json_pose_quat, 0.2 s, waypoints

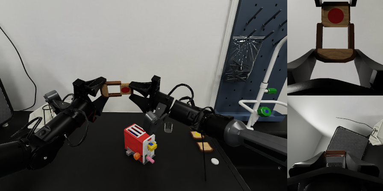R 403 16 373, 39 88 25, 42 8 -91, 48. L 401 112 381, 84 -39 37, 42 6 -90, 67. Camera -1 -16 531, 92 0 -39, 0 -100 0
{"right": {"position": [0.403, 0.016, 0.373], "rotation": [0.733, -0.611, 0.019, -0.299], "gripper": 0.048}, "left": {"position": [0.401, 0.112, 0.381], "rotation": [0.524, -0.243, 0.507, -0.639], "gripper": 0.067}}

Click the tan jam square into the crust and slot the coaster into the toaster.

{"right": {"position": [0.402, 0.020, 0.373], "rotation": [0.733, -0.612, 0.020, -0.297], "gripper": 0.004}, "left": {"position": [0.400, 0.110, 0.381], "rotation": [0.524, -0.236, 0.506, -0.642], "gripper": 0.026}}
